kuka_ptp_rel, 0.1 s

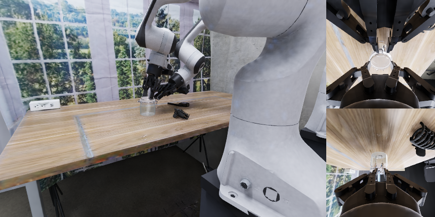R joints 10 42 11 -103 77 130 0, 593 117 91, -1 85 -52, -100 -2 0, 21. L joints -27 29 16 -112 14 135 22, 600 177 97, 0 31 -95, -100 0 0, 62. Camera -155 570 250, 81 -52 -25, -54 -84 0

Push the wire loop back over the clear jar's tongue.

R: PTP_REL {A1 -0.09, A2 0.04, A3 0.07, A4 0.06, A5 -0.10, A6 0.02, A7 0.05}
L: GRIP(49.5)
